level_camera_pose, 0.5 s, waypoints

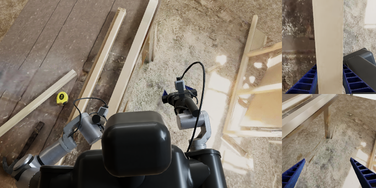R 156 1144 510, -17 56 81, 98 -2 22, 103. L -211 1233 313, 8 97 24, 95 0 -31, 48. Camera 1260, -1 92 39, 100 1 0
R539786377483556581598498522103 L447808328508597524595500469048

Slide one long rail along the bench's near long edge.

L448808329508597524595500469072
